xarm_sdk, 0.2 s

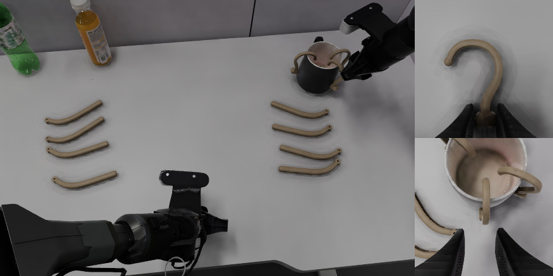R 477 -356 119, 31 21 -93, 52 -86 -2, 26. L 220 -1 14, 39 -8 -92, -16 -99 2, 19. Camera 6 -18 714, 49 -4 -87, -7 -100 0
right.set_servo_cartesian([476.8, -356.1, 119.1, -178.8, -21.9, 30.6])
right.set_gripper_position(221)
left.set_servo_cartesian([219.7, -0.6, 14.1, 179.0, -23.3, -9.0])
left.set_gripper_position(163)

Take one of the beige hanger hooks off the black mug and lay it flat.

right.set_servo_cartesian([487.6, -352.5, 90.1, -178.4, -22.2, 30.1])
right.set_gripper_position(219)
left.set_servo_cartesian([219.5, 0.3, 13.3, 179.0, -23.3, -9.0])
left.set_gripper_position(281)
